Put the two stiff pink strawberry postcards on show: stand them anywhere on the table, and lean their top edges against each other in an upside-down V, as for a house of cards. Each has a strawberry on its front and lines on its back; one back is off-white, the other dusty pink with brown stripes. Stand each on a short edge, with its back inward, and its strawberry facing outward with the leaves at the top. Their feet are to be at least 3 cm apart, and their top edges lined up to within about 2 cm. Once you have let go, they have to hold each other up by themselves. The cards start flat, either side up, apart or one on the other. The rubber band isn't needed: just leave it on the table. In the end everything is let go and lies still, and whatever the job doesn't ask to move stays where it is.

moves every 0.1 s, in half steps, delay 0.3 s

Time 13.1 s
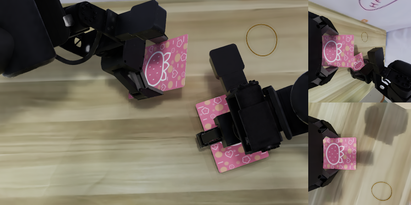C577 R530711283493599507594505534097e601631242 L500694307568573488492491401097e406613264

R493462501542480540500 L507496490503514477490
R493468498542478537500 L510496487500516477504
R490472501543474536490 L516496485499518476500
R490480496543472533504 L517496483499518476490
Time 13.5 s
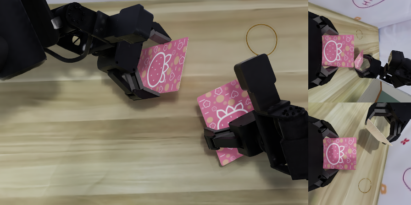C577 R527701286462587532585519548097e615624230 L501693306576563483481496402097e407617262

R490486501543472528500 L523498478496518476490
R487492501543472525500 L526498478493518476504
R481500510543470522490e472548480 L536502471490520476500
R476510512542470518490e458564488 L540506467490518476490
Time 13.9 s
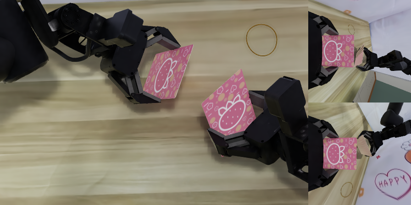C577 R524694289437562547571520568097e622618221 L504691303582551473469499405097e411622262

R480514517528482512504 L537512472493512484490
R481520515513492504500 L529518481496506493504
R489512511506496500500 L517512492
R490506507503498500490 L511508495499500499490
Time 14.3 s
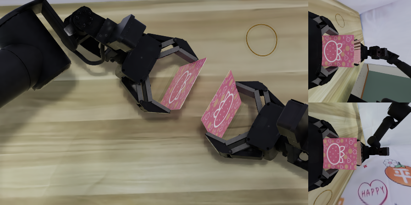C577 R519693291417533546549503587097e616627217 L511691296584533457454500411097e426631262

R497502503 L501504499
R497500500501500501504 L501500499501500499504
hold
L500500500500500500490
